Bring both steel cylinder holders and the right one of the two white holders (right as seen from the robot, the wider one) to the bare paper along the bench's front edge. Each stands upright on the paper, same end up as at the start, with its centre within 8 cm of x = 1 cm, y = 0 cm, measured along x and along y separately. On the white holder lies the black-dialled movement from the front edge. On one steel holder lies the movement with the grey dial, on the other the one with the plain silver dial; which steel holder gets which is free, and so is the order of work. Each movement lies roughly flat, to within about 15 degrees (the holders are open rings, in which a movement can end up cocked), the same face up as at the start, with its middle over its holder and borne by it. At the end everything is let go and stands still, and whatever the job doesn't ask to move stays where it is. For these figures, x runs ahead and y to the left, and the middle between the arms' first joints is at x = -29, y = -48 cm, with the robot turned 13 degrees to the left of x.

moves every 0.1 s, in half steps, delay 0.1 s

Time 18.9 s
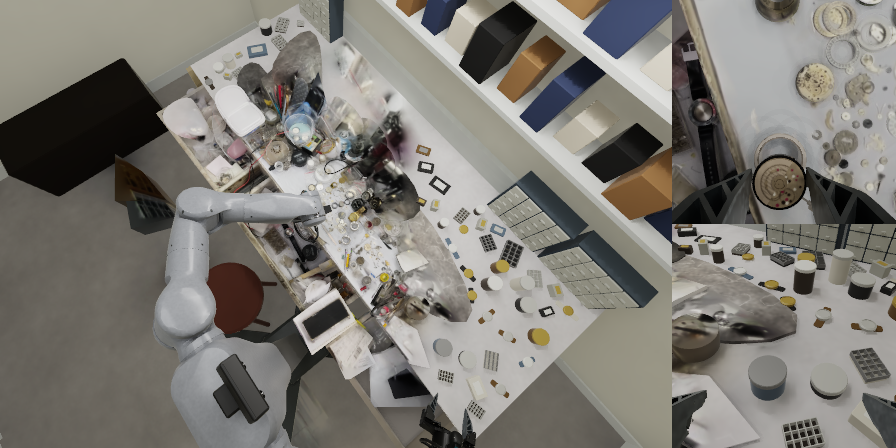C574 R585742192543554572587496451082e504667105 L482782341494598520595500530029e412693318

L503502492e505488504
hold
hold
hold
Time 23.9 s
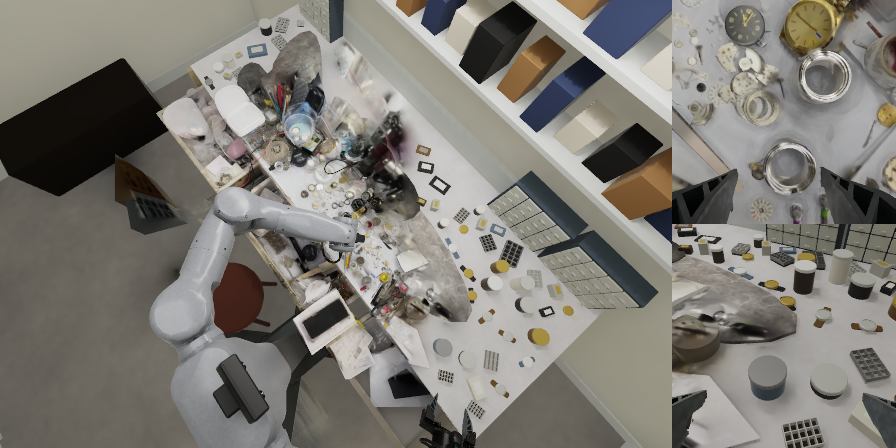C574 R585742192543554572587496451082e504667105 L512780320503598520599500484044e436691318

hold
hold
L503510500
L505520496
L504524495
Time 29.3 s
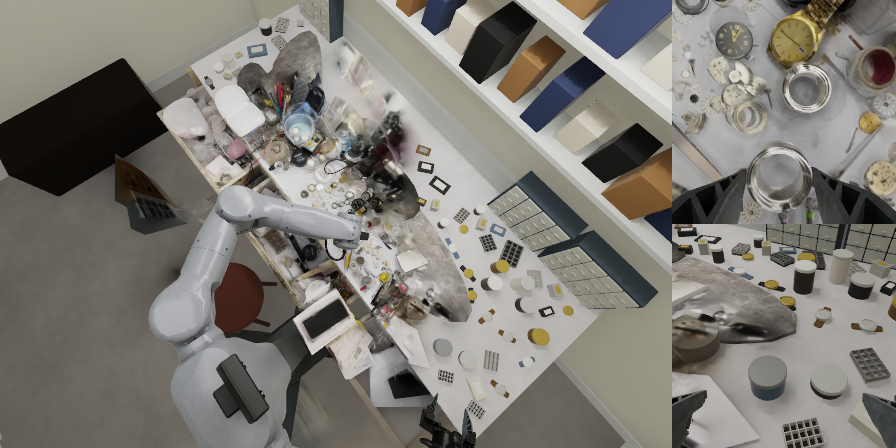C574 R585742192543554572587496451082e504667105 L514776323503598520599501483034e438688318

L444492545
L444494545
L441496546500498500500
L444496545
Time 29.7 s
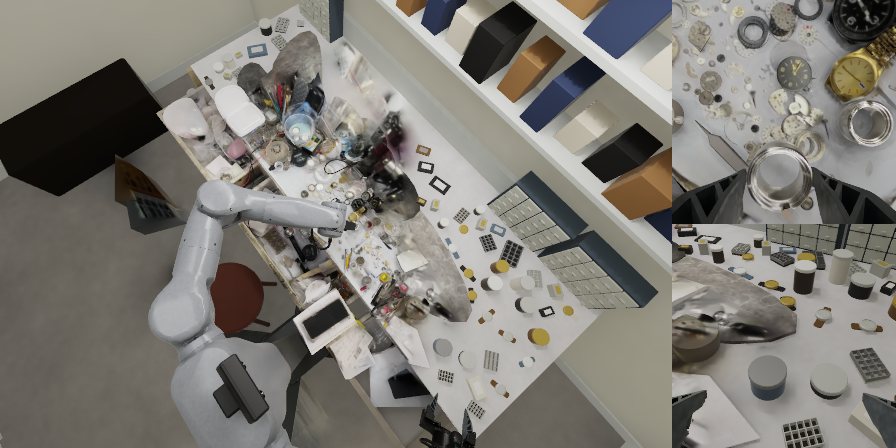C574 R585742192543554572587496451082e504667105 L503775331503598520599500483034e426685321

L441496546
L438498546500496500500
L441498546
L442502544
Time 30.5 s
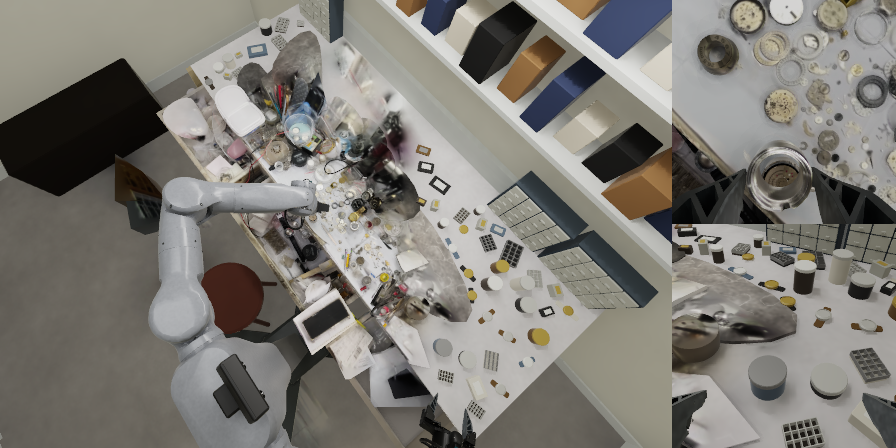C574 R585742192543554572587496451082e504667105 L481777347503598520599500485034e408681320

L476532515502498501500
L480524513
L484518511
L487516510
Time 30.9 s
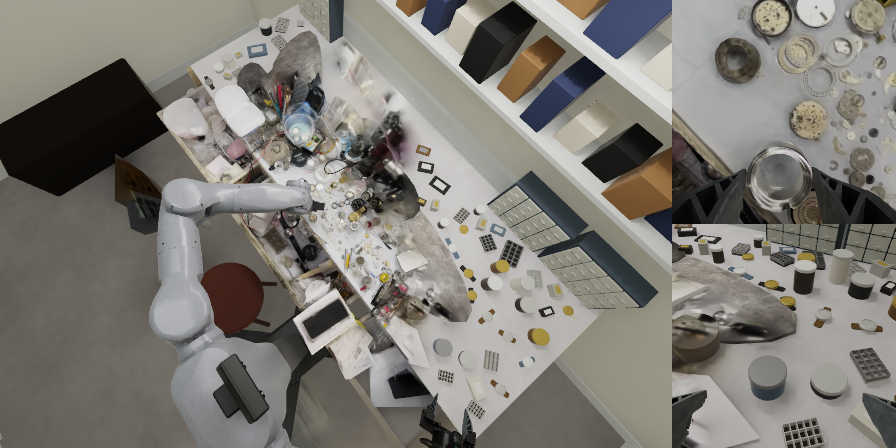C574 R585742192543554572587496451082e504667105 L477782350503598521599500486034e407682320

L490510507
L495508504
L498508503
L499512502
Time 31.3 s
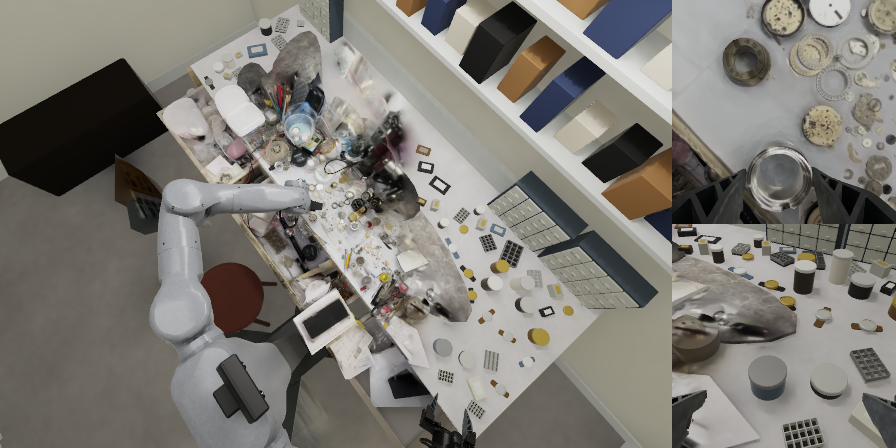C574 R585742192543554572587496451082e504667105 L475785351503598521599500486034e407683320

L502512501
L502510501
L502506501
L502502501500500500514
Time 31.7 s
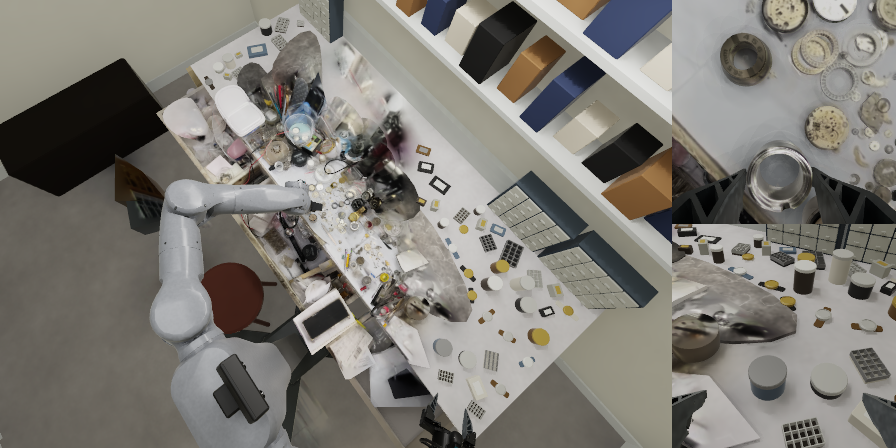C574 R585742192543554572587496451082e504667105 L475787351503598521599500486034e408684320

L502500501500500500511
L500500500500500500507
hold
hold
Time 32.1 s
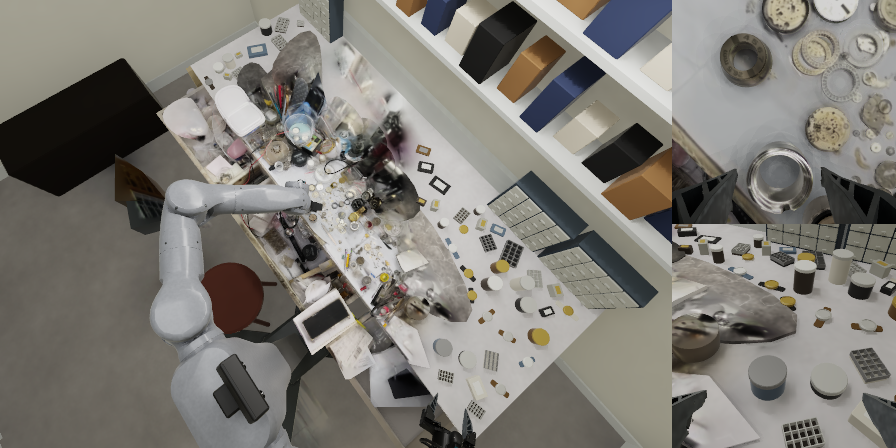C574 R585742192543554572587496451082e504667105 L475787351503598521599500486045e408684320

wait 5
L500478500
L500458500
L529460494501504498500
L556470485501508498500
L556482479498508499500
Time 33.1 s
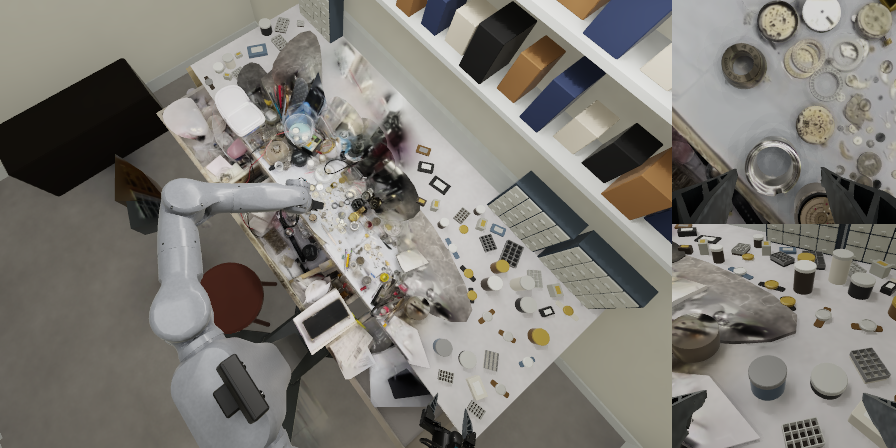C574 R585742192543554572587496451082e504667105 L478781350503598521599501485045e408682320

L557490480500510497500
L563496480501510498500
L568496476500510500500
L567496478500510500500
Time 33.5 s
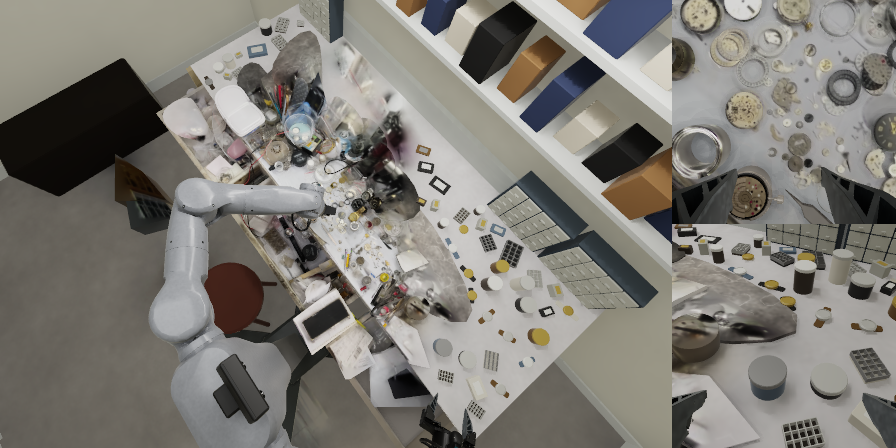C574 R585742192543554572587496451082e504667105 L490780345505598520597500478045e416684321

L570496477500512500500
L566498475500510500500
L568496476501510498500
L568498476501510498500
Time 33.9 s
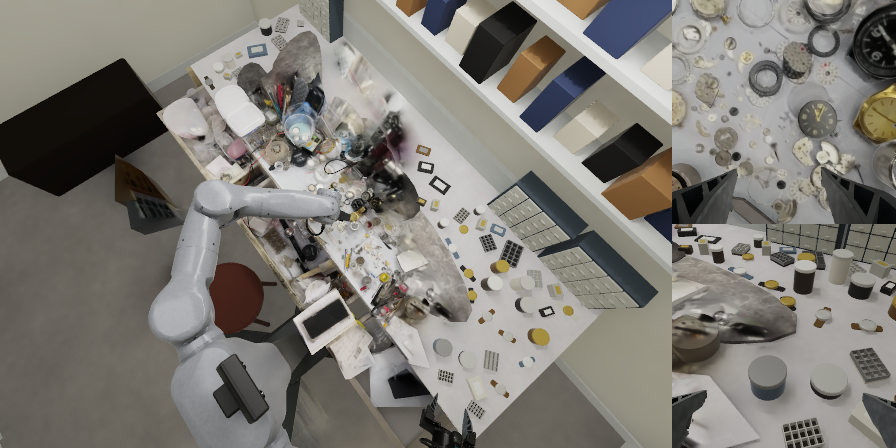C574 R585742192543554572587496451082e504667105 L502780340506598519596500470045e427686320

L563496480500510500500
L540498487500506500500
L533498490500504500500e523514492
L530500490500504500500e523514492
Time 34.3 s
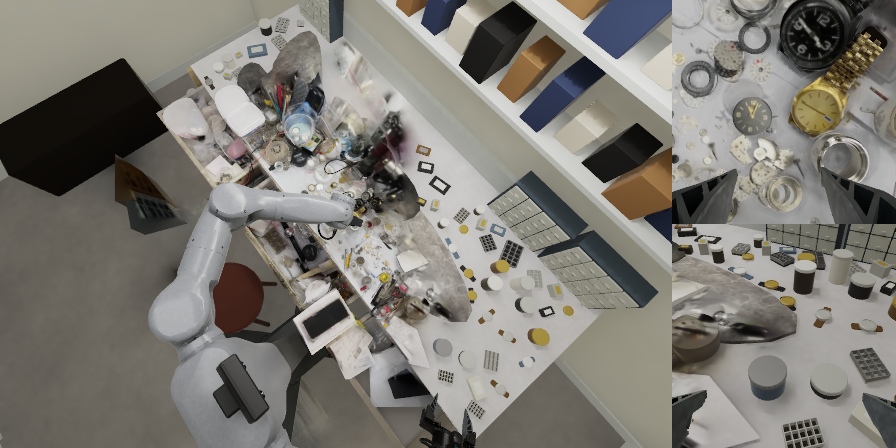C574 R585742192543554572587496451082e504667105 L512780337507598519594500465045e435687319

L532500487500504500500
L526500492500504500500
L522500494
L518498496501502498500
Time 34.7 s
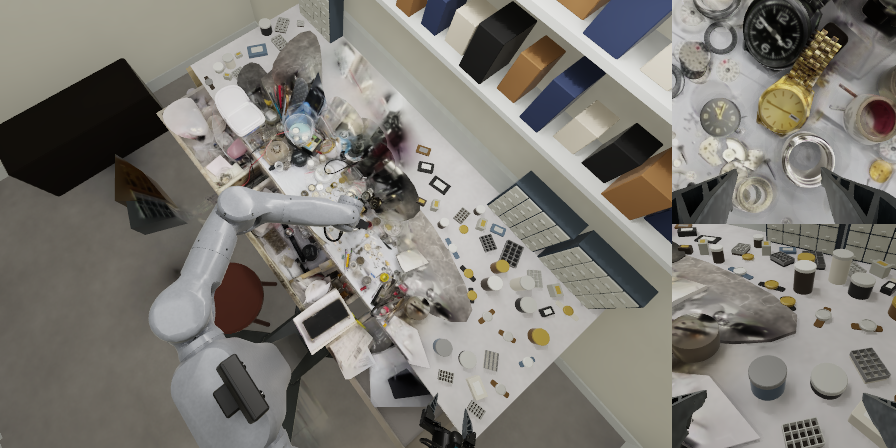C574 R585742192543554572587496451082e504667105 L518780335507598519593500462045e440689317

L515498496
L512498497500502500500
L514498498
L514498498500502500500
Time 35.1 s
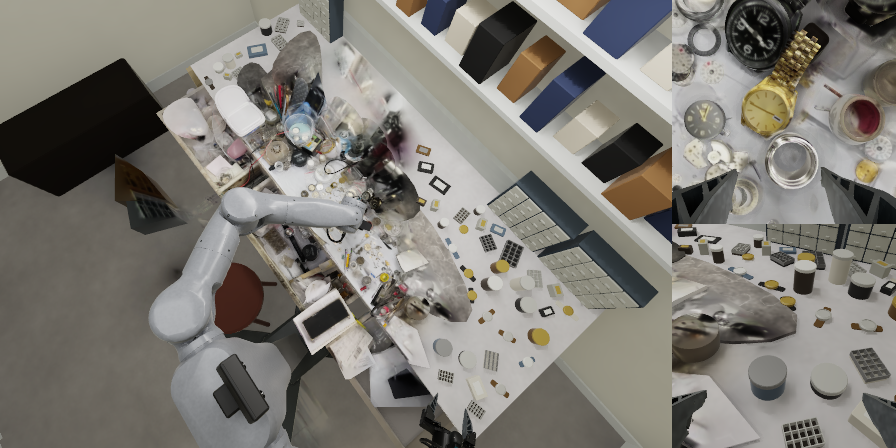C574 R585742192543554572587496451082e504667105 L520780334508598519592500461045e442689317

L511498496
L507498498
L504498501
hold
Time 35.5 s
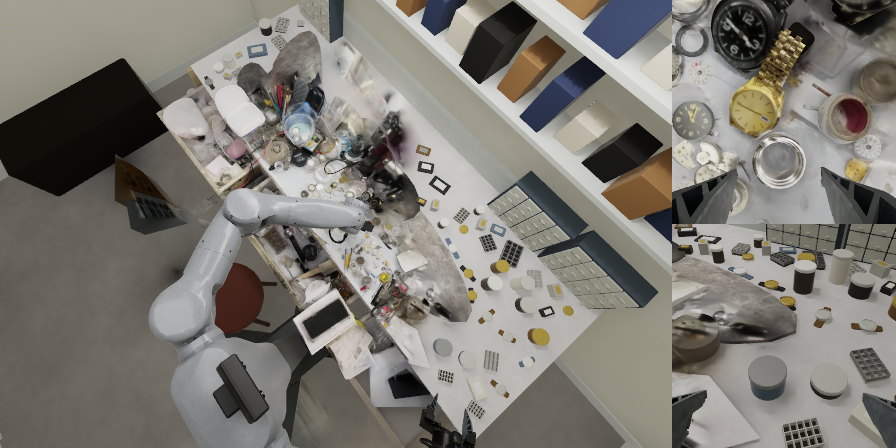C574 R585742192543554572587496451082e504667105 L522780333508598519592500460045e443690316

hold
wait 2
L502510501
L500520500
L498522499
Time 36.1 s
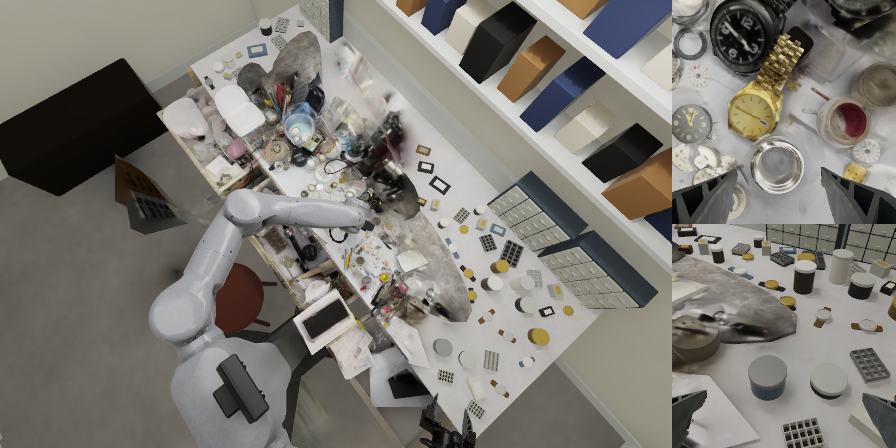C574 R585742192543554572587496451082e504667105 L522781333508598519592500460045e444690316

L497520500
L497518500
L497516500
L497516500
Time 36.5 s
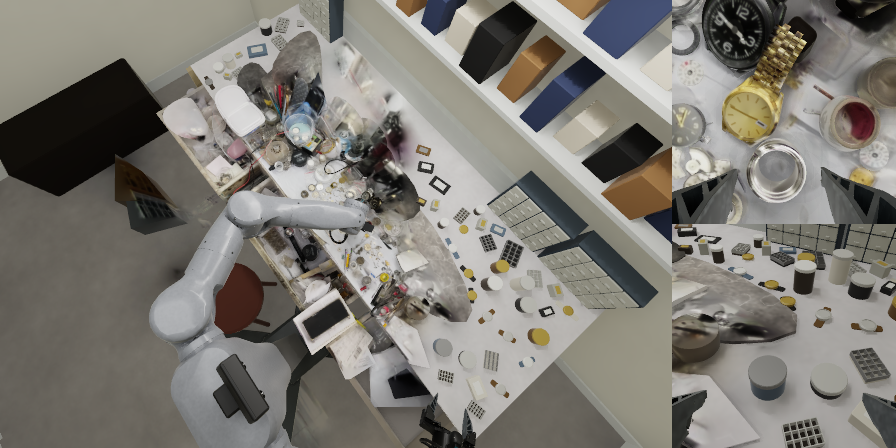C574 R585742192543554572587496451082e504667105 L522784333508598519592500460045e444691315

L497514500
L496512499
L497508500
L497508500
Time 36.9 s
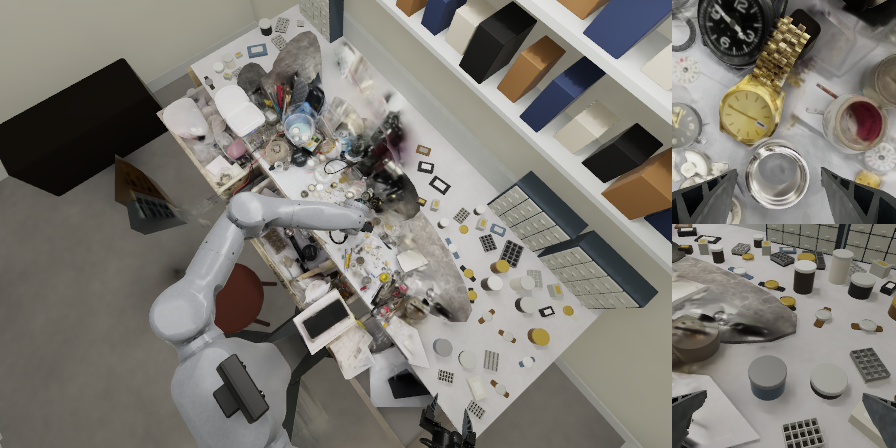C574 R585742192543554572587496451082e504667105 L522786333508598519592500460045e445692315

L498506499500500500483
L498506499500502500483
L498504499500500500490
L497504500500500500494
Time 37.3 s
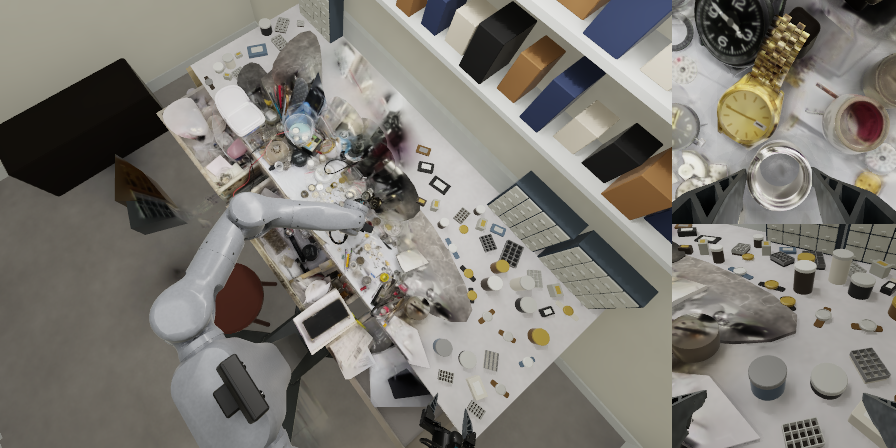C574 R585742192543554572587496451082e504667105 L522787333509598519592500460034e445692315

L497504500502500501494
L497504500502500501494
L497504500500500500504
L496502499
L496502499
L497502500
L497502500
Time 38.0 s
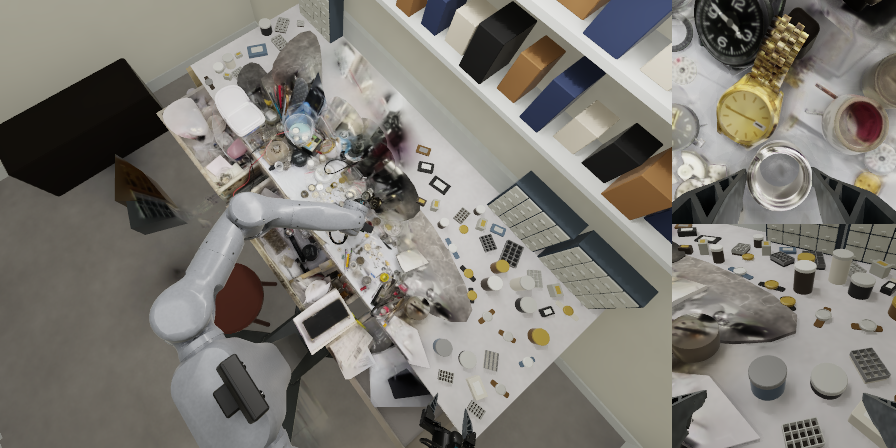C574 R585742192543554572587496451082e504667105 L522787333509598519592499460034e444692315

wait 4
L497474500
L497446500
L480430517501494498500
L456432532502490497500
L437458540501488498500
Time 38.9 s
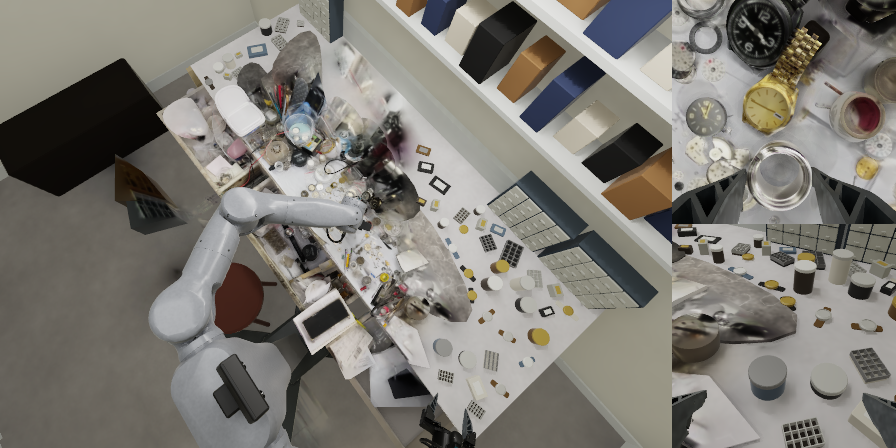C574 R585742192543554572587496451082e504667105 L518779334507598519593501462034e440689317

L438478539500488497500
L438488536501490498500
L463490522501494498500
L463492522501494498500
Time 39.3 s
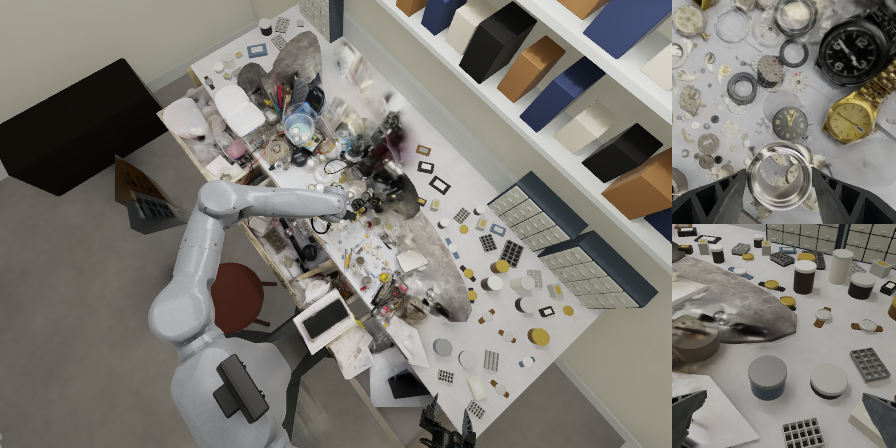C574 R585742192543554572587496451082e504667105 L505775341506598520595501469034e428685320

L451494528500492497500
L436494539501488498500
L461494526501492498500
L463494522501494498500
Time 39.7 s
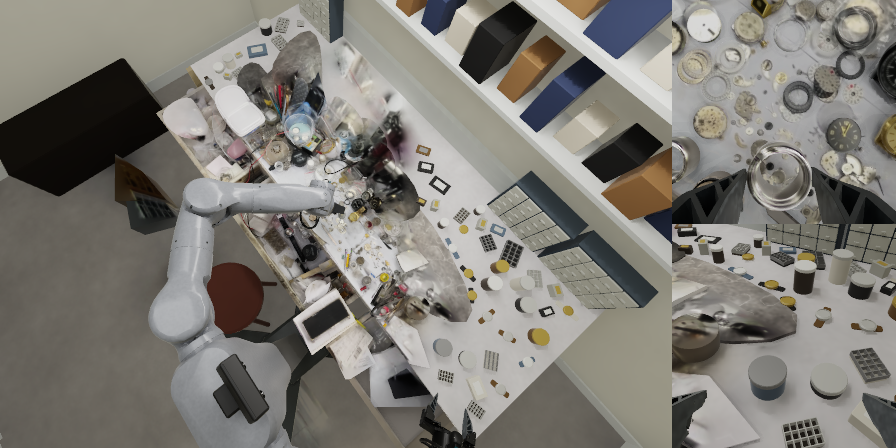C574 R585742192543554572587496451082e504667105 L495775346505598520597500474034e419684321

L451494528501492498500
L434494538500490500500
L459496524
L462498524501494498500
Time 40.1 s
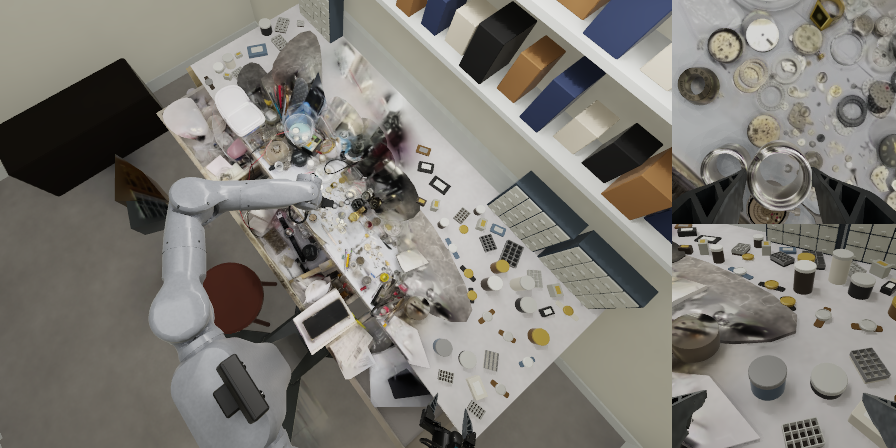C574 R585742192543554572587496451082e504667105 L485775352504598520598501479034e412682321

L452500527501492498500
L435502536502490501500
L460500523500494500500
L475514516501494498500
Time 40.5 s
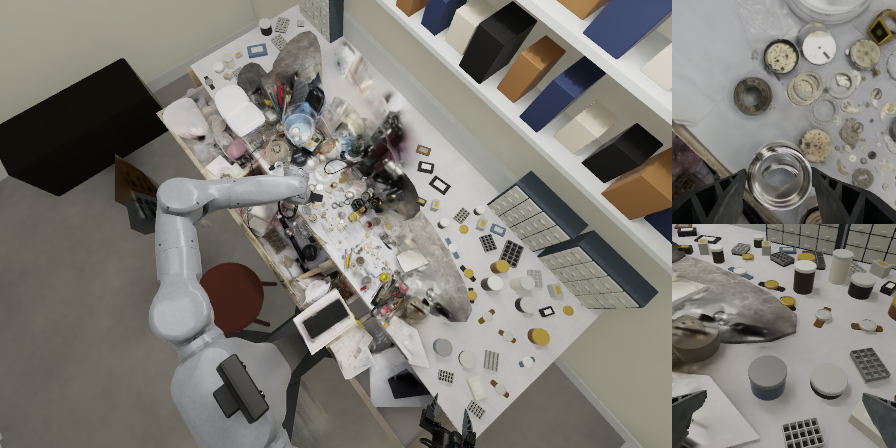C574 R585742192543554572587496451082e504667105 L475776356502598520599501484034e406681320

L482526514501494498500
L476530515500494500500
L482522514501494498500e494514495
L486518509e494514495
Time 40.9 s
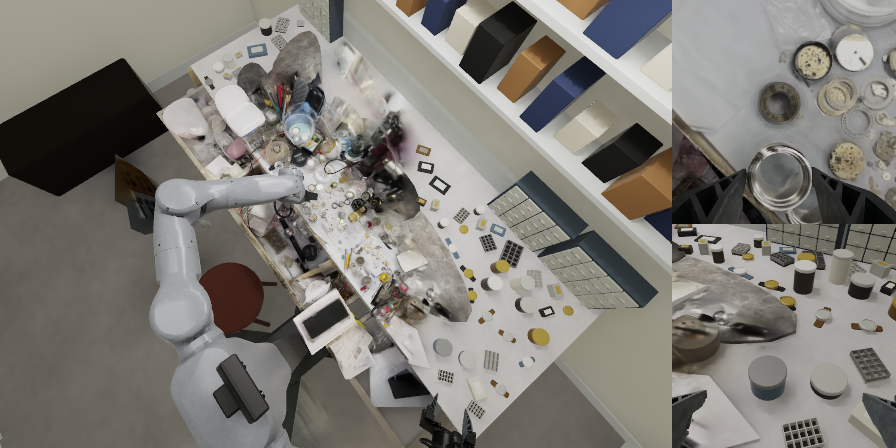C574 R585742192543554572587496451082e504667105 L471781359503598520599500488035e404682319

L484520505499496502500
L486516502
L499510502
L507506500
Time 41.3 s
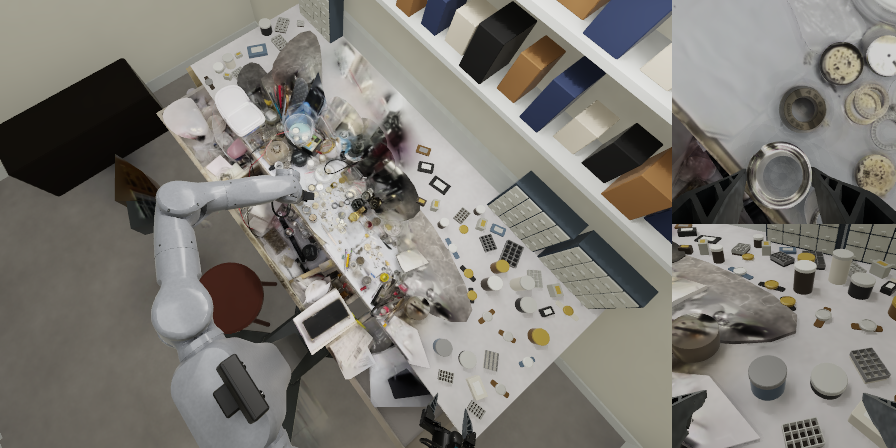C574 R585742192543554572587496451082e504667105 L468784360501598520600501490034e403684319

L506508502
L506508502
L506508502
L504508501
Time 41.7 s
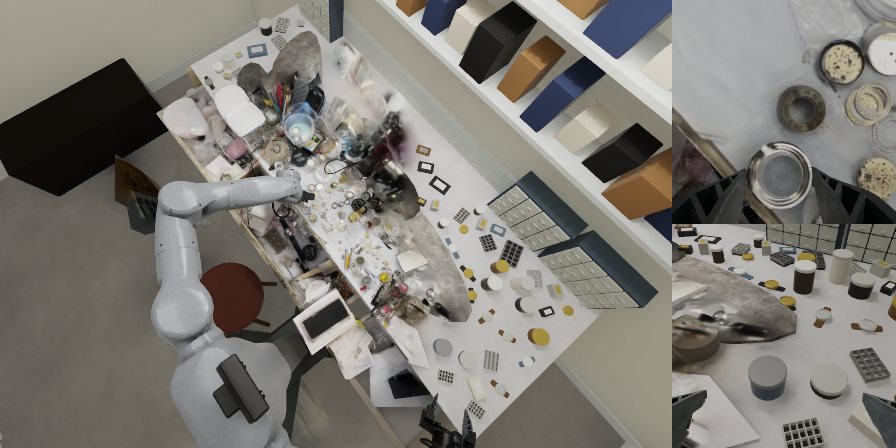C574 R585742192543554572587496451082e504667105 L468786360502598520600500490034e404685319

L503504500501500498514
L501502498500500500511
L503498500500500500507
L505496504
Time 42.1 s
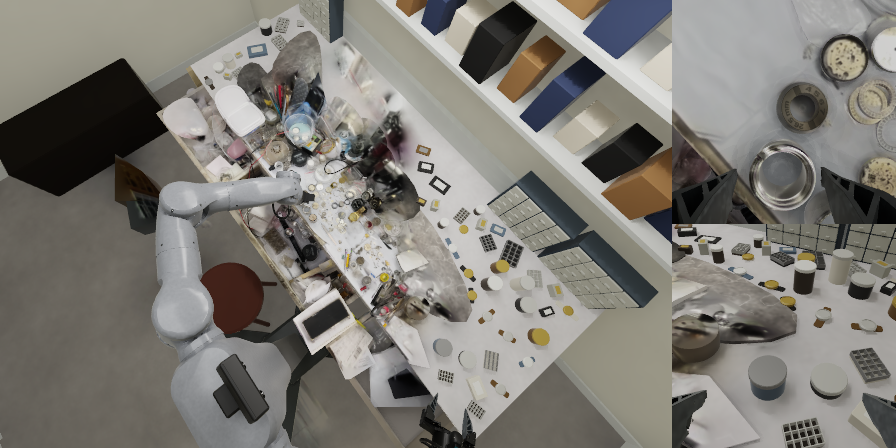C574 R585742192543554572587496451082e504667105 L468787360502598520600500490045e404685319

L506496502
L506496502
L504496501
L504498501
hold
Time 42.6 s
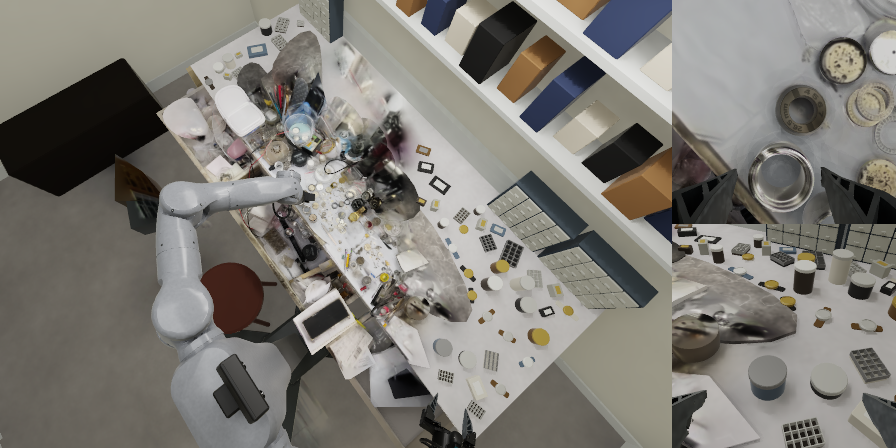C574 R585742192543554572587496451082e504667105 L468787360502598520600500490045e404685319

hold
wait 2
L500480500
L500460500
L513460512501516498491
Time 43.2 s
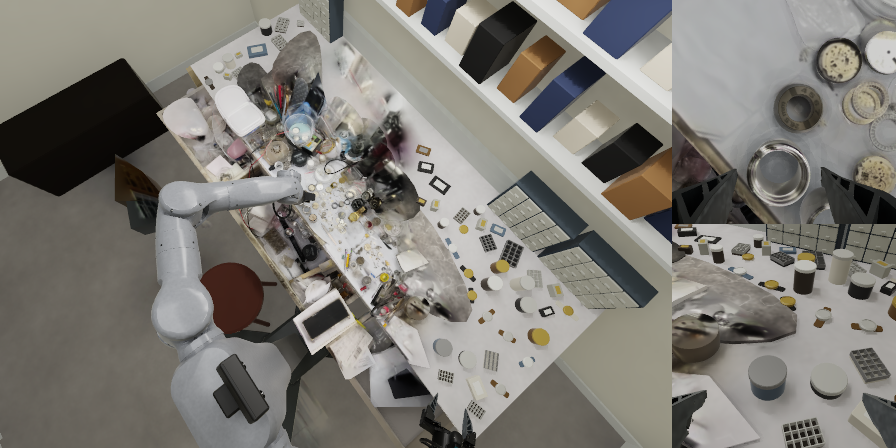C574 R585742192543554572587496451082e504667105 L468784360502598520600500490045e405684319

L525472524501532498491
L532486531500538500494
L536494532500538500500
L536498532500538500500
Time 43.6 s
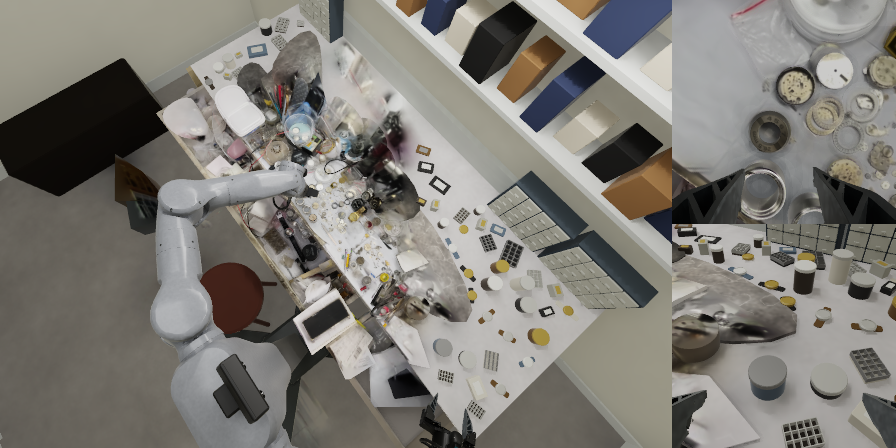C574 R585742192543554572587496451082e504667105 L474779365507598519595500468036e406683319

L534500531500538500500
L534504531502538501500
L536506529502536501500
L521506516500520500500
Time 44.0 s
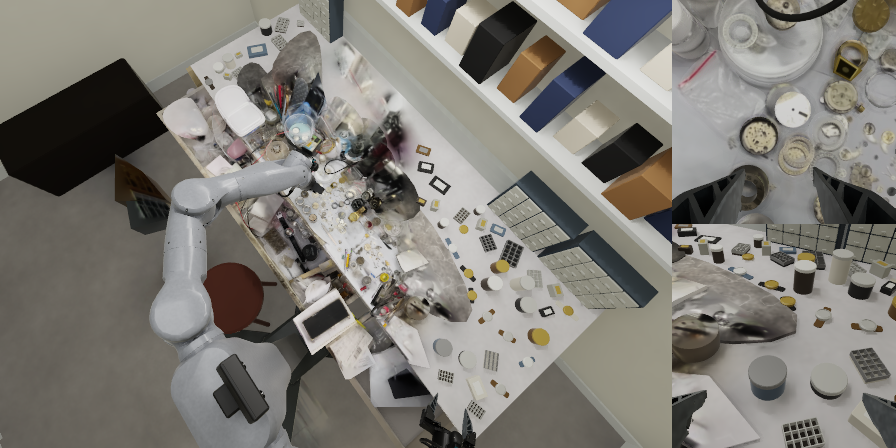C574 R585742192543554572587496451082e504667105 L481779371512598517582500443036e414685320

L516510515500518500500
L515514516499524502500
L516514515499522502500
L508508509500512503500
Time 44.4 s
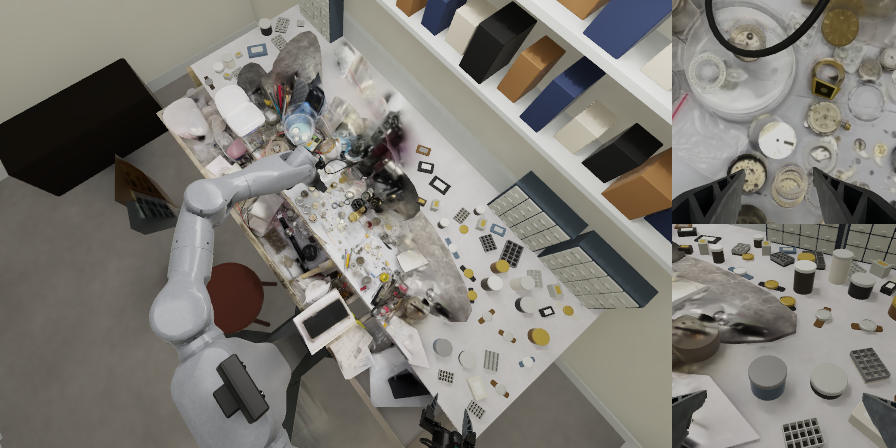C574 R585742192543554572587496451082e504667105 L486781374515598515571499430036e420686321

L504512505500510503500e523490502
L505514504500514500500e523488502
L497514508502514501500
L498512506500510503500
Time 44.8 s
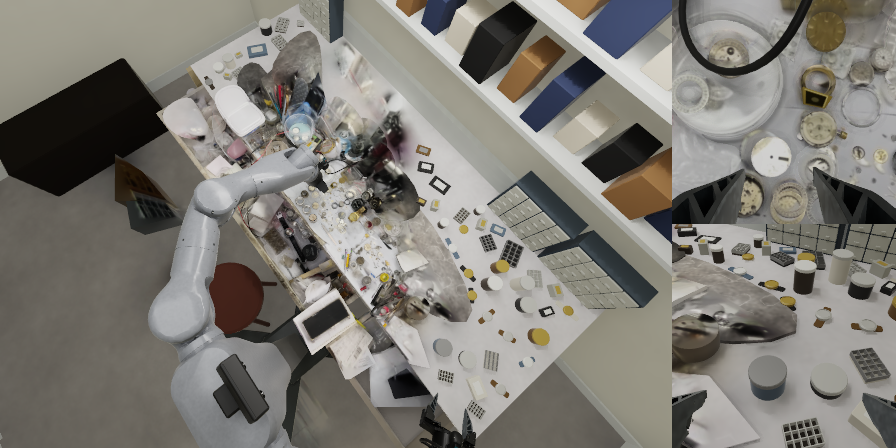C574 R585742192543554572587496451082e504667105 L487783375517598513565499424036e425685321

L499512504500510503500
L503512502502510501500
L500512503502510501500
L497510500499506502500
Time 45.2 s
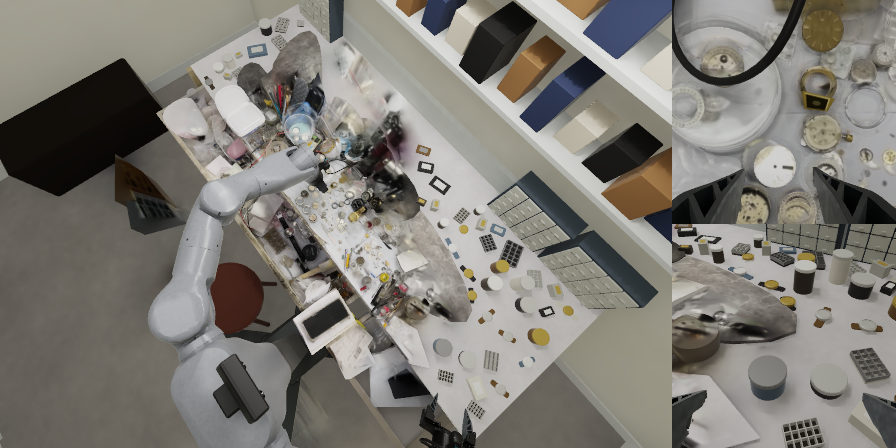C574 R585742192543554572587496451082e504667105 L488785376517598513559500419036e428685320

L496506499e512492501
L496504499e507492500
hold
hold
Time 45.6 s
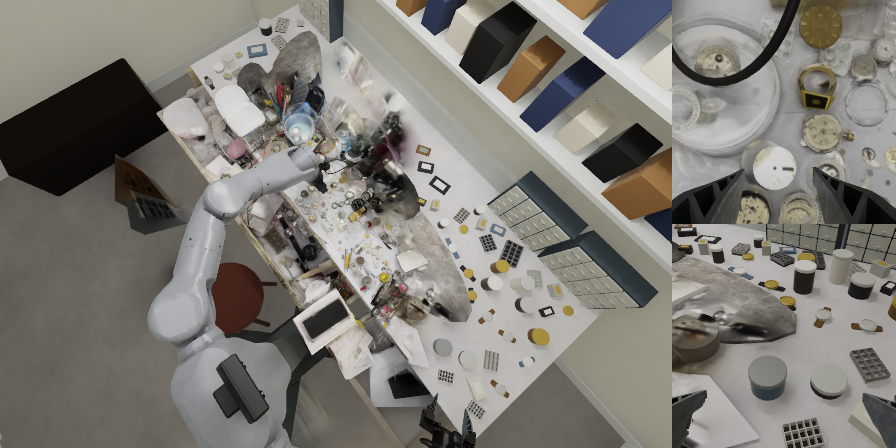C574 R585742192543554572587496451082e504667105 L488786376517598512558500419036e430685320

hold
hold
hold
L499506502
L499508504
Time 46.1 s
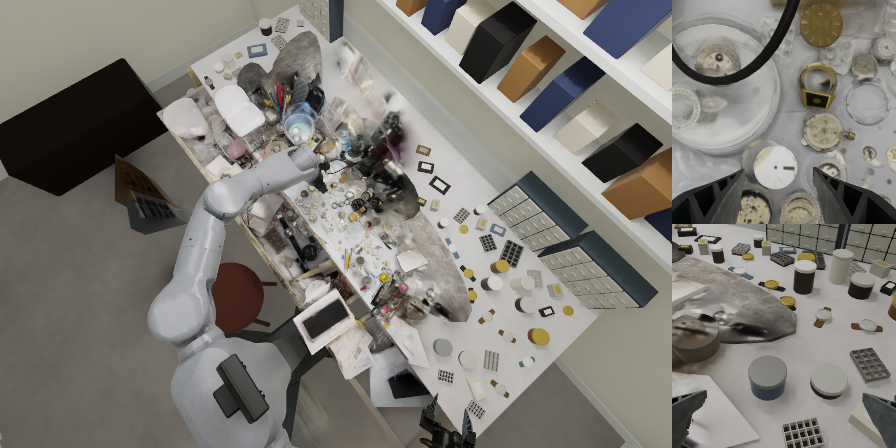C574 R585742192543554572587496451082e504667105 L488786376517598512558500418036e430685320

L498508506
L498510503
L499512502
L498512499
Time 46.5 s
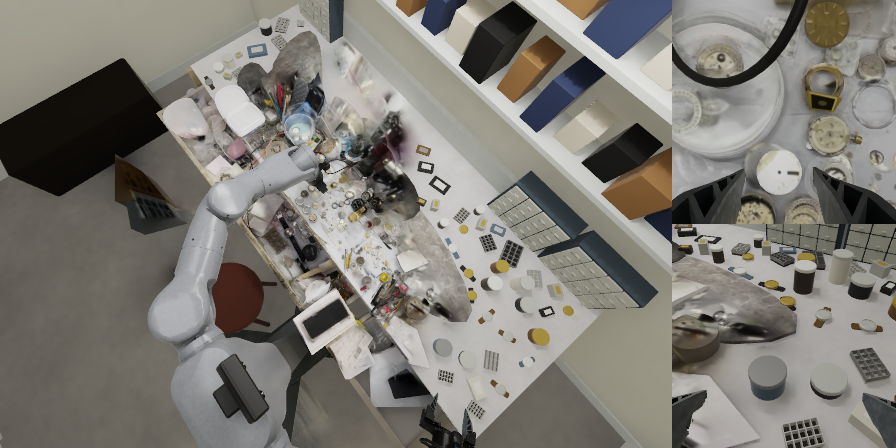C574 R585742192543554572587496451082e504667105 L488788377517598512558500419036e431686320

L499512502
L499510502
L499510502
L498510499
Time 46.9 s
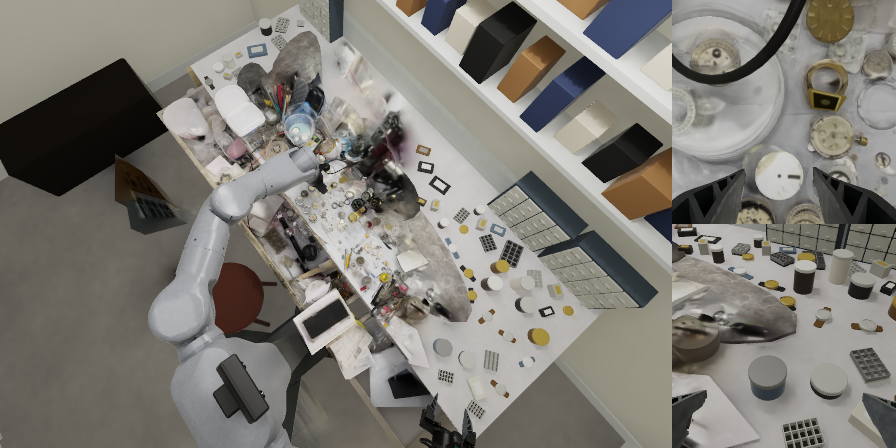C574 R585742192543554572587496451082e504667105 L488790377517598512558500419036e433687319

L498510499e510496500
L499508502e511494498
L499504504
L500502503
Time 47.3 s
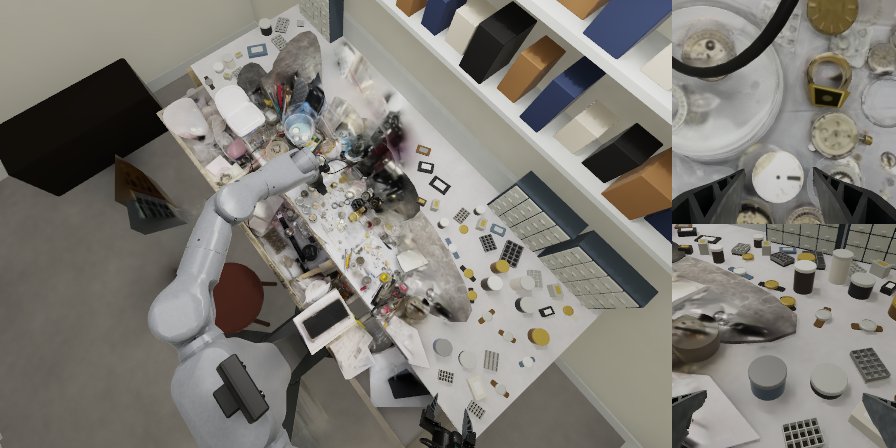C574 R585742192543554572587496451082e504667105 L487791377517598512558500419036e434687319

L500504500
L500504500
L500504500
L500504500
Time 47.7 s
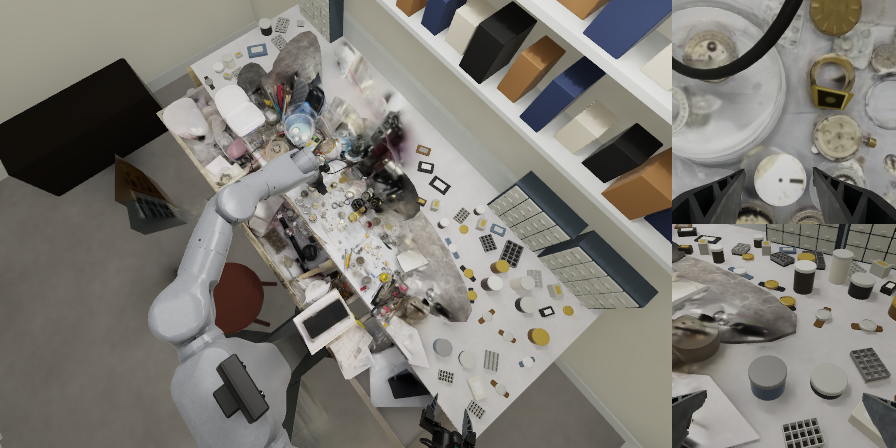C574 R585742192543554572587496451082e504667105 L488792377517598512558500419036e435688319

L500504500
L500500500
hold
hold
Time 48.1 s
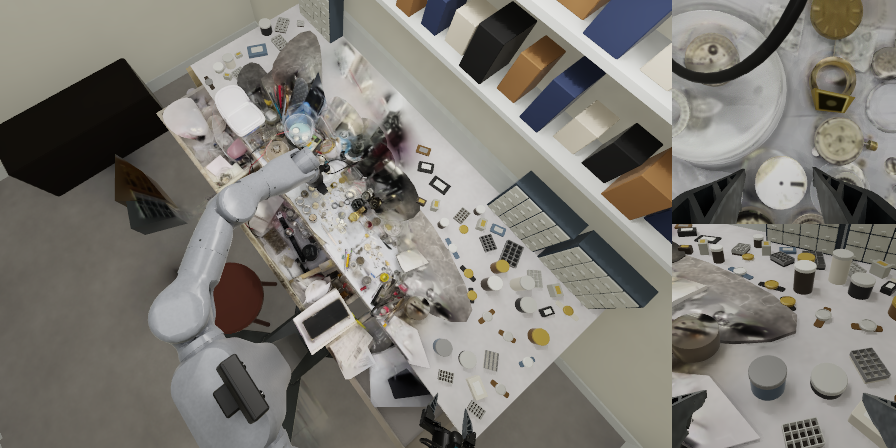C574 R585742192543554572587496451082e504667105 L488792378517598512558500419036e435688319

hold
L500500500500500500485
L500500500500500500485
L500500500500500500491
L500500500500500500494
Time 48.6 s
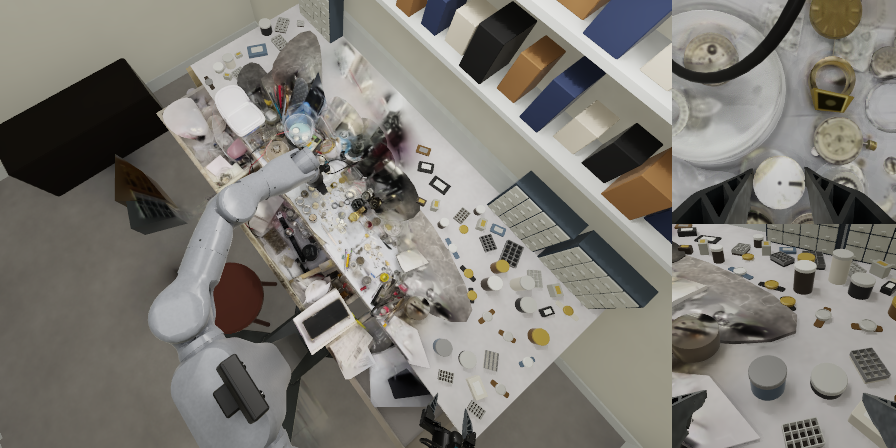C574 R585742192543554572587496451082e504667105 L488792377517598512558500419027e435687319

L500500500500500500494
L500500500500500500494
L500484500500500500504
L500468500
L493456500501484498500
L488452493501470498500
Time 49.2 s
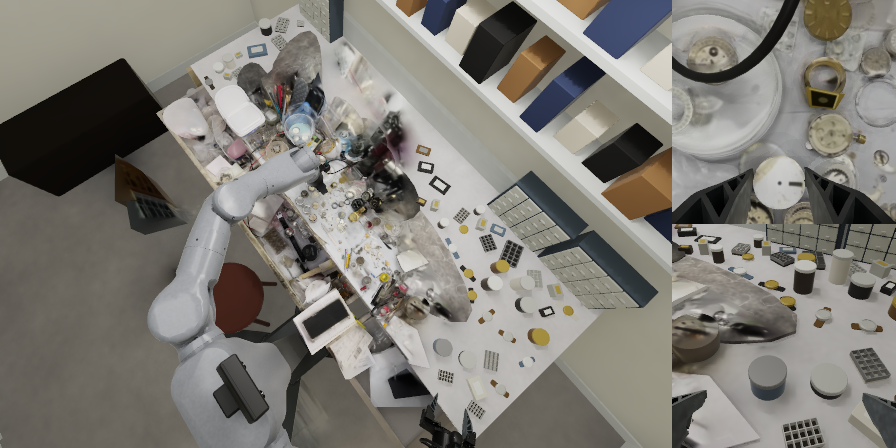C574 R585742192543554572587496451082e504667105 L487788377516598512560501420027e432685320

L481460478500466497500
L474470471500466497500
L468482466500466497500
L465488466500466497500
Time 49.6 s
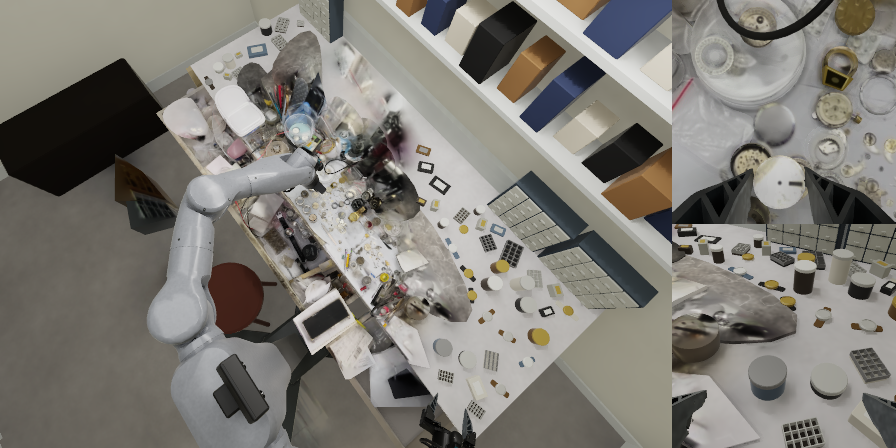C574 R585742192543554572587496451082e504667105 L482782372513598516577500437027e420680321

L464492465500466500500
L464496465500466500500e458486496
L468498466498470499500
L468498473500474500500
